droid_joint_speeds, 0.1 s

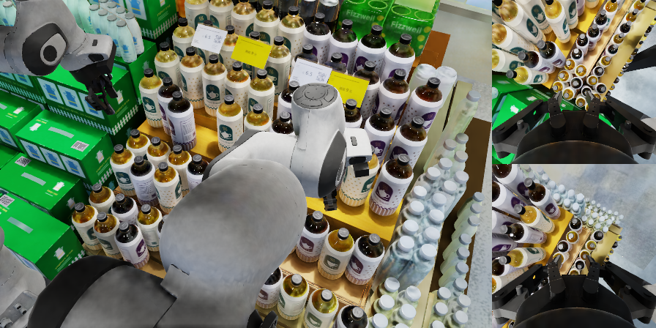R joints 1 -22 -1 -146 -13 136 25, 461 -331 287, 22 -15 -96, -87 -49 -12, 52. L joints 3 -22 -2 -143 -11 133 23, 469 290 303, 21 -12 -97, -86 -50 -12, 52. Camera -91 -405 996, 58 30 -76, 46 -89 1

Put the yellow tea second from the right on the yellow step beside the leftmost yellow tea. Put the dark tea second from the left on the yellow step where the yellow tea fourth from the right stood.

[-0.01, 0.33, -0.06, 0.14, -0.33, 0.50, -0.30, 0.39, 0.05, 0.33, -0.08, 0.18, -0.13, 0.40, -0.48, 0.39]
